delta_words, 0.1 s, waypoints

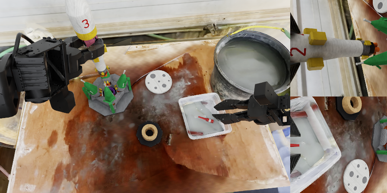R 266 651 253, -61 76 23, 34 -1 94, 28. L -155 425 382, 23 50 84, -96 0 26, 46. Camera 761, 0 90 44, 100 0 0

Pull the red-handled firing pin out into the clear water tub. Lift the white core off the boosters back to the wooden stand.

R right 0 tipaway 0 open 1 L right 42 up 8 near 17 cw 1 close 46
